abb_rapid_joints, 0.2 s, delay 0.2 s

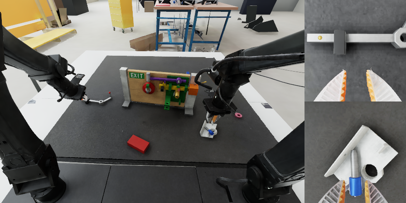R joints 14 88 53 -53 -1 1, 253 -237 78, 4 2 -100, 14 -99 -2, 19. L joints 16 101 55 -16 11 22, 393 351 66, 49 -8 -87, -18 -98 -1, 18. Camera -123 -2 487, 76 2 -65, 2 -100 0
T_ROB_R: MoveAbsJ [14.1,88.4,52.6,-52.5,-0.8,1.2], vmax, fine, tool0;
T_ROB_R: g_MoveTo 18.8;
T_ROB_L: MoveAbsJ [15.7,101.1,55.4,-16.4,11.2,21.6], vmax, fine, tool0;
T_ROB_L: g_MoveTo 18.3;

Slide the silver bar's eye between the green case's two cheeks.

T_ROB_R: g_MoveTo 18.0;
T_ROB_L: MoveAbsJ [19.0,102.5,58.6,-18.5,13.3,25.5], vmax, fine, tool0;
